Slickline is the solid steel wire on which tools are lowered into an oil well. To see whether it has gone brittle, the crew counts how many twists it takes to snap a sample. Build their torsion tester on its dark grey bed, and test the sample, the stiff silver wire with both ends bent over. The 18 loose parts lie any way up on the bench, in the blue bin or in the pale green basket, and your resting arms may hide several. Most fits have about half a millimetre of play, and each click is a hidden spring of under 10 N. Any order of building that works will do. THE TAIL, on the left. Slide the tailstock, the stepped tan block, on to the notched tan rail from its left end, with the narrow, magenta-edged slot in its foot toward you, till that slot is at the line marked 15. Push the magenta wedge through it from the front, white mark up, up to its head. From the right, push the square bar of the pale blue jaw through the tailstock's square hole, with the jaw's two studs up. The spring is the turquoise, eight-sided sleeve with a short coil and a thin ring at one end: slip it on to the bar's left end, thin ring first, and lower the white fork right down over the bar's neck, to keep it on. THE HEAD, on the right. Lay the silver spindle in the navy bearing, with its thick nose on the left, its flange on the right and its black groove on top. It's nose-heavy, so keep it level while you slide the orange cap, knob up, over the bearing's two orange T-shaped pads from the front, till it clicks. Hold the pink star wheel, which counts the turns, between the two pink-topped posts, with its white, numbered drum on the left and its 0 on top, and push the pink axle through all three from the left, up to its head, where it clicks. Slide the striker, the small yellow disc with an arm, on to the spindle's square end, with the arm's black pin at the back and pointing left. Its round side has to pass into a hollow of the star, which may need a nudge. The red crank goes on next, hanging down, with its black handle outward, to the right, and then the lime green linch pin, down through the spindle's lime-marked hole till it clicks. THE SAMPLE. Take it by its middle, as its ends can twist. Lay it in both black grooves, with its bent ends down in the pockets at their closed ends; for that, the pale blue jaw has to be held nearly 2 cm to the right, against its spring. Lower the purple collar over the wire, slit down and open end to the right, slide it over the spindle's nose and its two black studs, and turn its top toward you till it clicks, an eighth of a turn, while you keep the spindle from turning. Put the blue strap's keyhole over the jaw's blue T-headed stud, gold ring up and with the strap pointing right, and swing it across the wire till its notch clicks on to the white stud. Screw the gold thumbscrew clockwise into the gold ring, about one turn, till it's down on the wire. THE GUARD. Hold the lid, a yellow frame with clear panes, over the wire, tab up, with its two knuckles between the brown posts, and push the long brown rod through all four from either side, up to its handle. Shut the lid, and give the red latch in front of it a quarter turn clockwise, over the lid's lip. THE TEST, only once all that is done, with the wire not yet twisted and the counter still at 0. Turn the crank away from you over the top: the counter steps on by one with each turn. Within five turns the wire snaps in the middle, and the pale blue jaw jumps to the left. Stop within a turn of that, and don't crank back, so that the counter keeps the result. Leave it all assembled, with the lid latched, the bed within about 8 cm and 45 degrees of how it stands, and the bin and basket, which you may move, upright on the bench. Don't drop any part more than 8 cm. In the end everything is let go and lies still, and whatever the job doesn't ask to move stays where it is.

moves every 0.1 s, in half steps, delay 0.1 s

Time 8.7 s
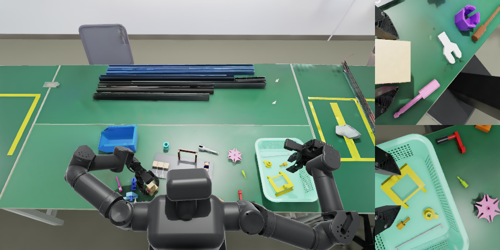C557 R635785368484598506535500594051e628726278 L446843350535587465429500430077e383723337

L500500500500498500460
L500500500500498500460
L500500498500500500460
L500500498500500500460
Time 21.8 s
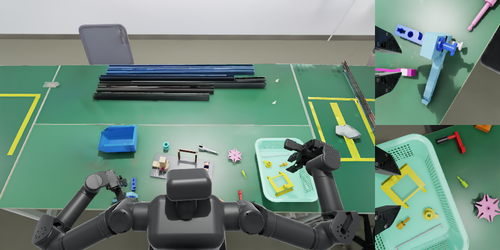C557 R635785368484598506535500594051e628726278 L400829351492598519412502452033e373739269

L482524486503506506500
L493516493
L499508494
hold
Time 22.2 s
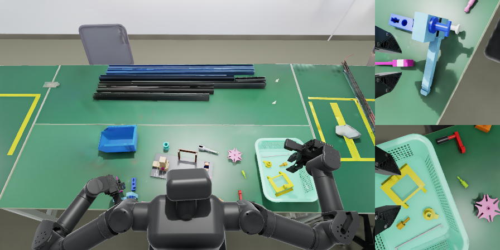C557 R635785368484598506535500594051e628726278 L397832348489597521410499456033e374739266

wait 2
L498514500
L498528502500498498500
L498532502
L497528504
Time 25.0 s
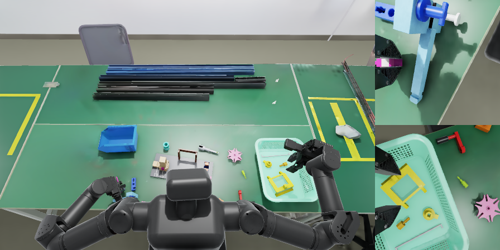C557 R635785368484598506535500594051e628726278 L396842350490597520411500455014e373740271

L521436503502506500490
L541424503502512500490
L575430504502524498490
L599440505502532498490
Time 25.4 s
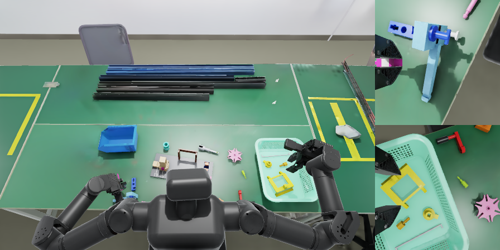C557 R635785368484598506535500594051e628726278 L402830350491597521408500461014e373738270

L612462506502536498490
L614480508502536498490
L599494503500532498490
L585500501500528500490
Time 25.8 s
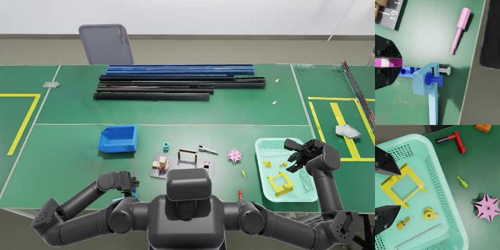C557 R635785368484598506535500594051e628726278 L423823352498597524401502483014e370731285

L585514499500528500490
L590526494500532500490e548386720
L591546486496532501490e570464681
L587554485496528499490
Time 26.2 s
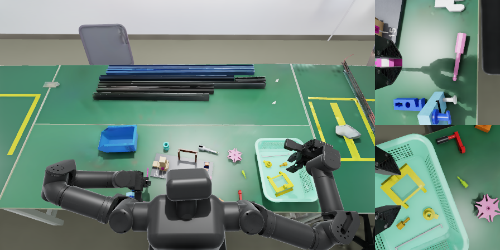C557 R635785368484598506535500594051e628726278 L441826354503597526400503502014e373712319

L562548496498520500490
L547542502498516500490
L532534510498510498490
L520526518
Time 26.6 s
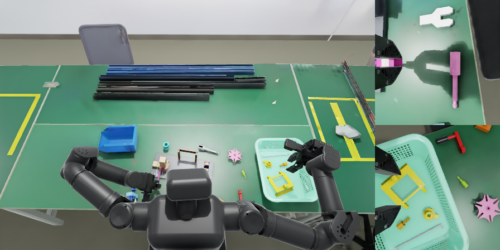C557 R635785368484598506535500594051e628726278 L453835354507597524401503516014e384715338

L510514513
L504504503
hold
hold
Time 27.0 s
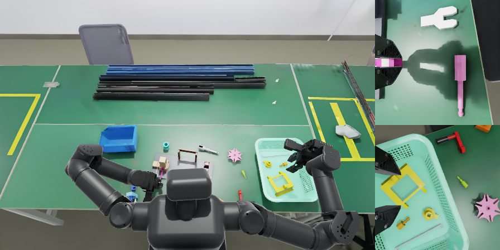C557 R635785368484598506535500594051e628726278 L454837356508597523402504517014e386716341

hold
L502498500502500502490
hold
L504498498
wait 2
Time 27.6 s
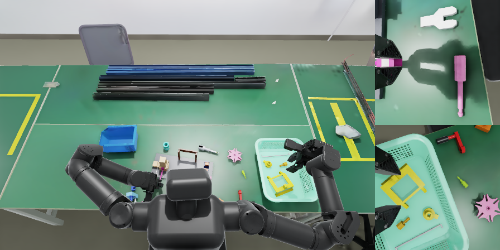C557 R635785368484598506535500594051e628726278 L455837356507597524401503517014e387717342

hold
L500498502502498500490
L501498504
L500500502
L501500504
L499502508
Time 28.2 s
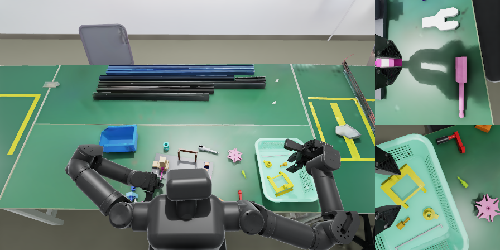C557 R635785368484598506535500594051e628726278 L455836357507597525401503516014e387717342

L500502512
L502500512
L502498512
L502500512
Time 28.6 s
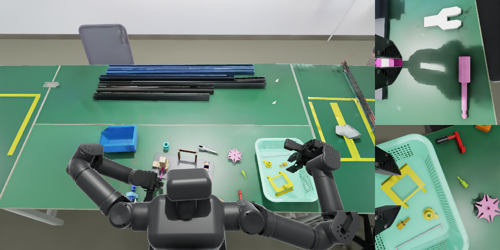C557 R635785368484598506535500594051e628726278 L455837358507597524401503516014e387716342

L500500512
L500500512
L500498512
L502498514
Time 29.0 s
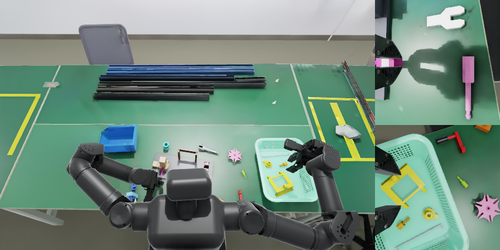C557 R635785368484598506535500594051e628726278 L455837359507597524401503516014e388716343

L502500514
L502500512
L500500512
L500500512
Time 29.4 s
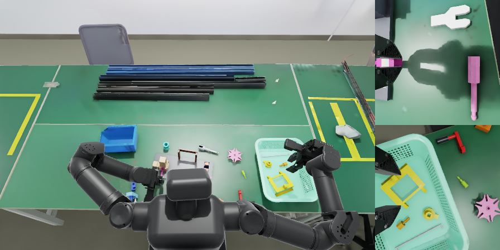C557 R635785368484598506535500594051e628726278 L456837361507597524401503516014e388716344

L500498514
L502498514
L502498518
L502500518
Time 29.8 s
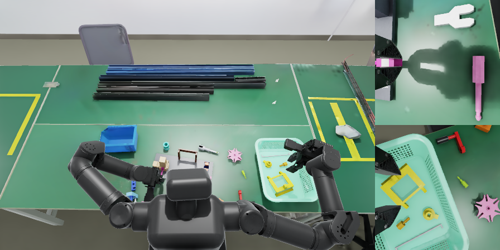C557 R635785368484598506535500594051e628726278 L456837363507597524401503516014e389715344

L502500518
L502498516
L502498516
L502498518
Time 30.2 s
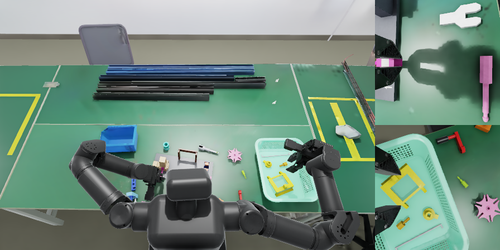C557 R635785368484598506535500594051e628726278 L456837366507597524401503516014e390715345

L502498516
L502498516
L502500518
L502500516
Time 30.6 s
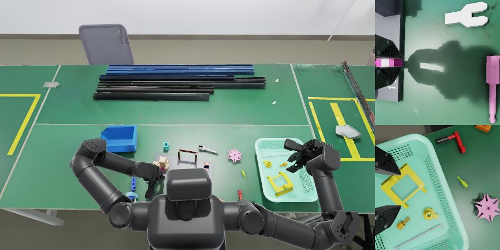C557 R635785368484598506535500594051e628726278 L457837368507597524401503516014e391714346

L502498516
L502498516
L502498518
L502498516
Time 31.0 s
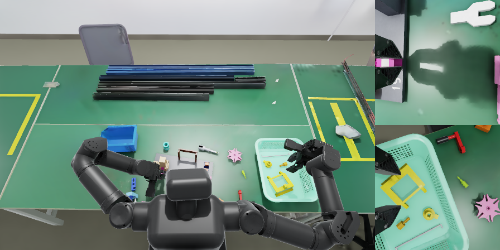C557 R635785368484598506535500594051e628726278 L457837370507597524401503516014e392714347

L502498518
L502500516
L502498514
L502498512
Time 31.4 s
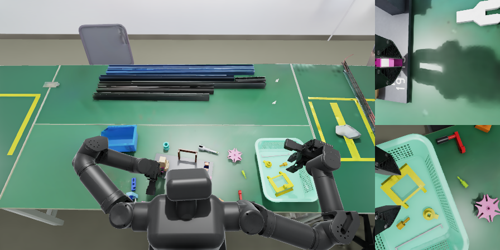C557 R635785368484598506535500594051e628726278 L457837373507597524401503516014e393714348

L502498512
L502498514
L502498514
L502498514
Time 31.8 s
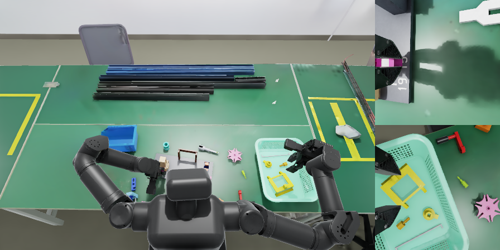C557 R635785368484598506535500594051e628726278 L458837374507597524401503516014e393714348

L502498514504500499490
L502498516
L502498514
L501496510
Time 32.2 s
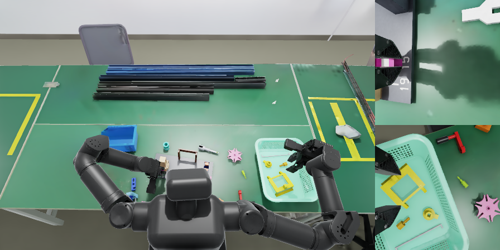C557 R635785368484598506535500594051e628726278 L458837375507597524401503516014e394714348

L501496508
L501496508
L501496508
L501498508
L501498508
L501498508
L501498504
L500500500
L500500500500500500520
L500500500500500500520
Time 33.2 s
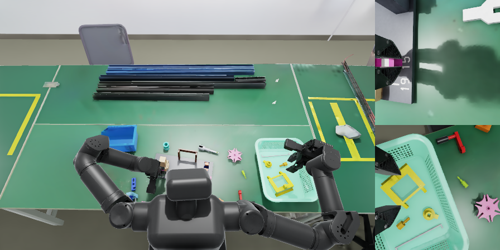C557 R635785368484598506535500594051e628726278 L458837376507596525401503516015e394714348

L500502498498500500517
L496508484496500501507
L496508484
L496508482
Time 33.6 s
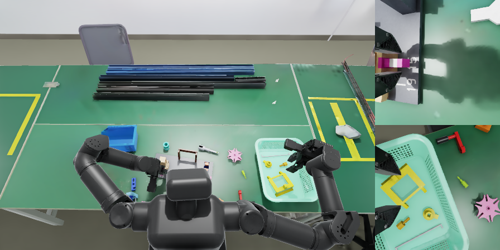C557 R635785368484598506535500594051e628726278 L458836378508596527401503516032e394713348

L496506484
L499504490
L499502494
hold
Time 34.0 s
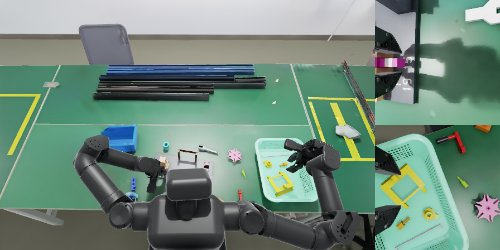C557 R635785368484598506535500594051e628726278 L458837376507596526401503516032e394714348

hold
hold
hold
R480504499500498502486 L498482496
R461508495501498504486 L497462490
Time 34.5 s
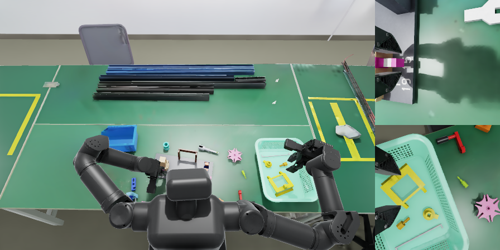C557 R634785368484598506535500594049e628726277 L458836375507596525401503516032e393713348

R434516490501496508489 L483440494498492498500
R418520486501494510500 L471430496496484497500
R391524484500492514500 L453438508495472493500
R375526482500492516500 L441450514493464489500
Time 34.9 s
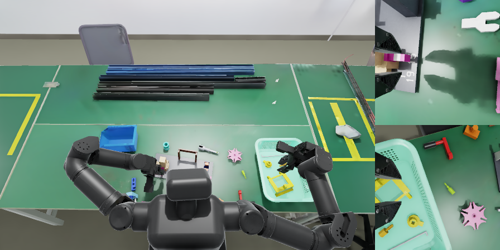C557 R620788366478597507533501595037e627728275 L453826373507597522400506507032e386708340

R366528479502490516500 L432460517490458487500
R362528479502490516500 L428464523490456487500
R360528480502490516500e500504500 L426468524490456487500
R362528479502490516500 L426468524488456487500
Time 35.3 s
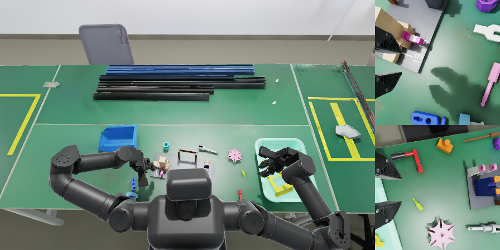C557 R594793363466594507527503596037e626730273 L440818374511598516404514478032e375707325

R362530475500490516500 L426468524488456487500
R362530477500490516500 L425466526491456489500
R362526479502488516500 L424468522490454487500
R364526477502488516500 L426468522490454487500
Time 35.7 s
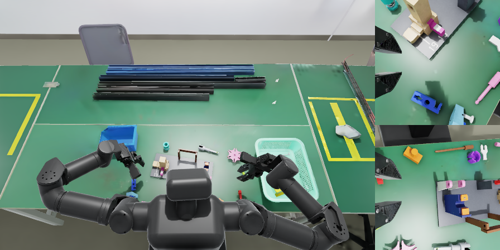C557 R566799360455589506521504598037e627729278 L426812377516598510417519447032e370712311

R366526477502490516500 L426468522488456487500
R368526479500490514500 L428468523490458487500
R376524480500488514500 L430470523491460489500
R393526482501488510500e466350678 L436472520491460489500
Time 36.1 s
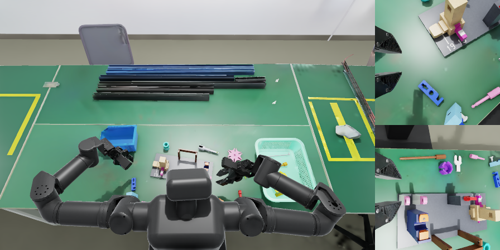C557 R534804356442581505514504599037e627719300 L410806380523597506442519421032e367718301

R396532479501490508500e442394673 L436470520491460491500
R395540471499490508500 L434470519491460491500
R379536467498490512500 L432470519491460489500
R373534468496488515500 L430470519490458487500
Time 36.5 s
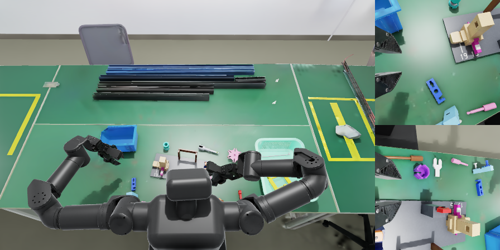C557 R514809354437577504509502600037e618705327 L400801382528596506464516408032e367721297

R367532469498488516500 L426468520488456487500
R365534471500490516500 L426468520489456489500
R367532471500490516500 L426468520489458489500
R367530473500490516500 L430468519489458489500
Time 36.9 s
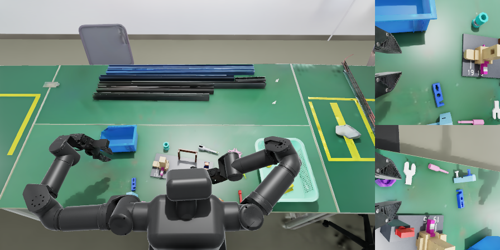C557 R488814350428570500502502600037e600714348 L386796385535593506495509401032e367721297

R380528477500492514500 L438474516491464491500
R391524480500492512500 L449478513493472493500
R401522482500492512500 L461482509493478495500
R401520484500494512500 L469484510496484497500
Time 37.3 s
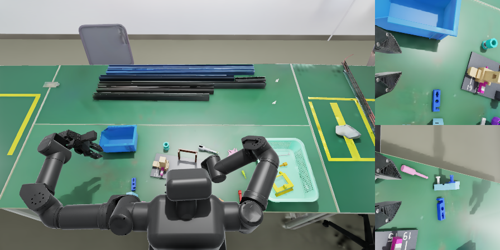C557 R462820346422562495495501600037e581728358 L374791387540591509520501402032e367719298

R397522483500494512500 L481490507498490498500
R389522482502494514500 L486494504498494500500
R401522482502494512500 L494496501
R413520485499494510500e446568485 L496496502
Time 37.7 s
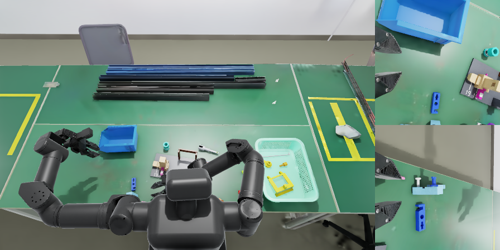C557 R445824343417556493491500600037e568738360 L372790388541591510525499403032e367718299

R430516491501496508500e463560481
R443516493
R457514491499500504500
R467512494e482536482
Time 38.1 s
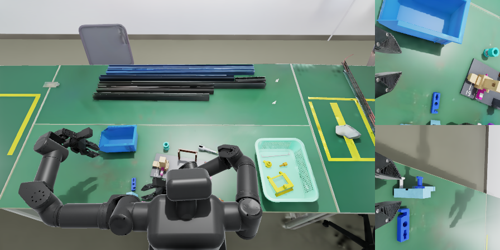C557 R431827342415552491489499599037e559748357 L372790388540591510525499403032e367718300

R484510498e496526486
R492502499
hold
hold
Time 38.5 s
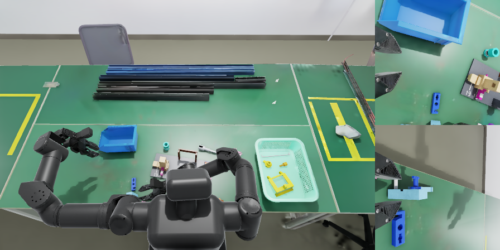C557 R428828341415551491489499599037e557752355 L371790388540591510525499403032e367718300

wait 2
R484510500
R472516502500498500500
R476512499
R480510501e494528483
R480510499e495534478
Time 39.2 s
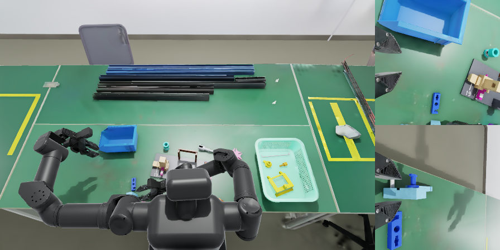C557 R424831341415551490488499599037e553754354 L371790388540591510525499403032e367718300

R482510498
R484508498
R488506498
R488506498e498524482
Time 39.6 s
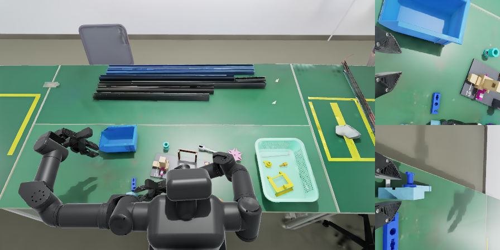C557 R421833341415551490488499599037e551758351 L371789388540591510525499403032e367718300

R488506500e499528480
R486508500
R492506501
hold
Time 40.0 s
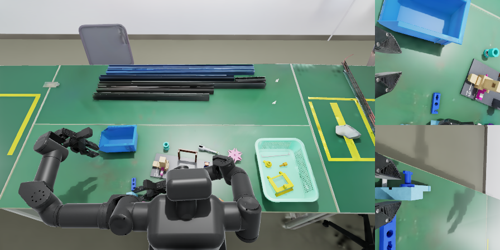C557 R418834341415551490488499599037e551762348 L371789388540591510525499403032e367718300

hold
R500498500500500500463
R500498500500500500463
R500498500500500500473e505508493
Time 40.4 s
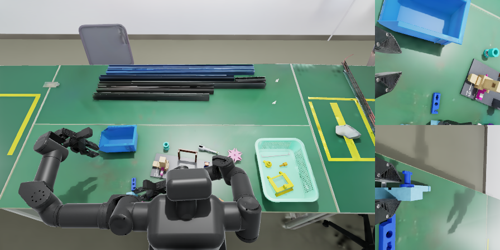C557 R418834341415551490488499599023e550762348 L371789388540591510525499403032e367718300

R500500500500500500481e503508494
R500500498500500500481
R500498500500500500481
hold
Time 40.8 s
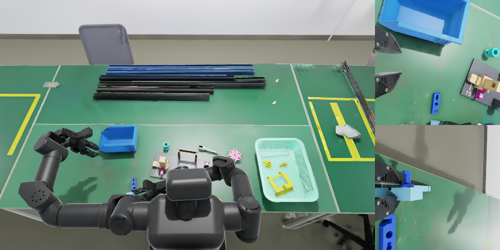C557 R418834340415551490488499599020e551763347 L371789388540591510525499403032e367718300

hold
hold
hold
hold
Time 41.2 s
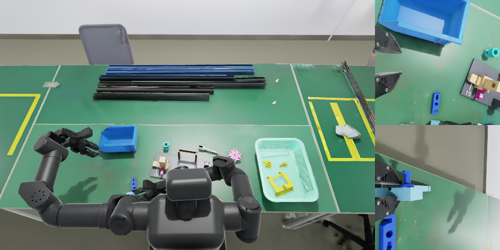C557 R418834341415551490488499599020e551763347 L371789388540591510525499403032e367718300

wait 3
R500482498 L512498500502506500518
R500462500 L526496501506512501518
R516438518492506501490 L547494502510522503513
R535426534484512502490 L559492505512530502505
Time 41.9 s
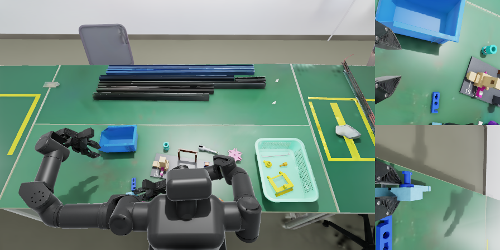C557 R419830340415552490489501599020e554761348 L375789389540591510519502402047e367718299

R568430562470522502490e591484504 L584486509517542504500
R591434579458530503490e610484494 L600484509521552505500
R604440591454534502490 L612482508521558505500
R604442585454532502490 L610484506521556505500
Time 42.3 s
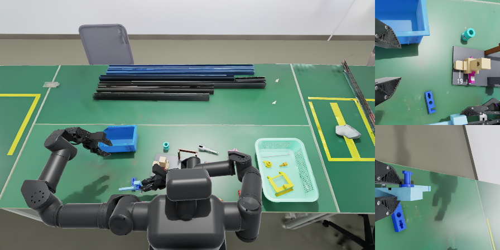C557 R433817351413548491505526596020e570757349 L392786391540591509488515402049e367717301

R604438589454534502490 L610486506521556505500
R606440589454534502490 L611488504521558505500
R604440589454534502490 L611488504519558506500
R604440589454534502490 L609488504519556506500
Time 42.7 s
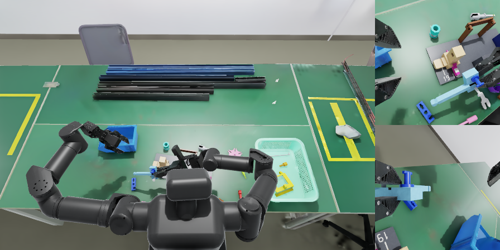C557 R454805367411545495525559577020e589750346 L414782393540591508450529418049e369709309

R600442586458532501490 L601488505519554506500
R595448583462530501490 L597488504519550506500
R577458569470524500490 L583492503515542504500
R564466558476520499490e526460497 L573492501513536504500e532464548
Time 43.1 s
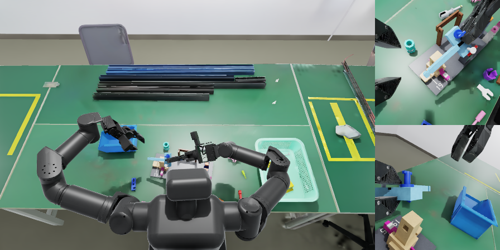C557 R473795382410543500538579548020e601742342 L435779395539592506424536446049e374701320

R546474543480514501490e516466500 L561494502511532505500e532468542
R541482537486512500490 L557492501510530503500
R530486526488508500490 L561492504512532502500
R523490521492506499490 L567492503513536504500
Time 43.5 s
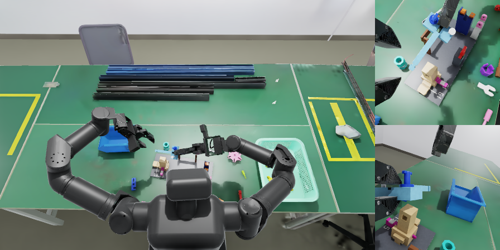C557 R482790389410543503541585533020e604736341 L447777396538592505413538468049e381695329

R512492515 L594488506517548506500
R505496507 L612484510523558505500
R501496504 L606486507521554503500
R501496504 L587490505515544504500
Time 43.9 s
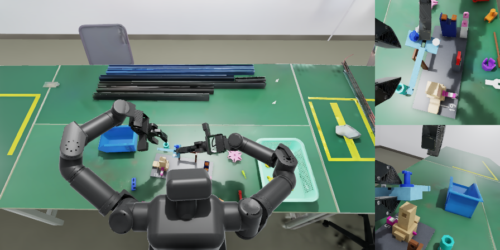C557 R484790391410543503542586530020e605735341 L466774397537593505407536506049e392690340

R501496504 L563502504510530503500
R501496504 L551508504508522501500
L532520500504512501500
L526524499502508500500
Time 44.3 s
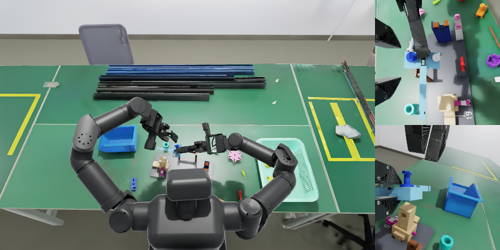C557 R484789391410543503542586530020e605735341 L478774399536593505410533527049e401688348

L512518498
L504508498e508496503
Le506492501
hold
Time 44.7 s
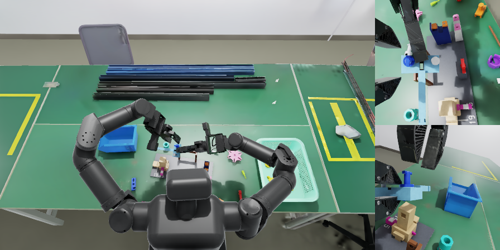C557 R484789391410543504542586530020e605735341 L481776399537593505411534529049e403689349

hold
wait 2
L506520497500498500500
L511534495502496502500
L507530491
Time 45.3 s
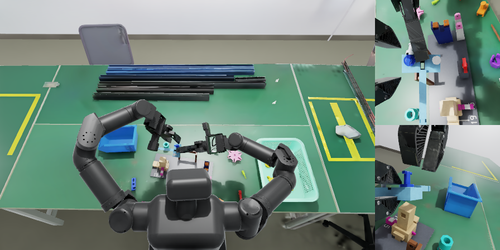C557 R484789391410543504542586530020e605735341 L482778399536593506410533529049e403689349

L505524493
L506524501
L508524499
L506514497
